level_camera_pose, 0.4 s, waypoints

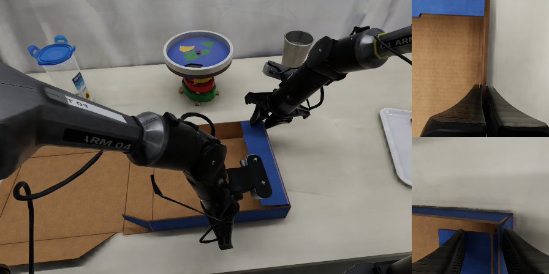R 129 475 430, -41 90 13, 91 41 7, 34. L 35 490 201, 24 97 2, 10 0 -99, 2. Camera 548, -1 78 63, 100 2 0
R532619357459590513591541507034 L509622300524597502510500401002

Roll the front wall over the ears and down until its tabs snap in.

R534623353493599509600506508018 L509624301523597503506502400000
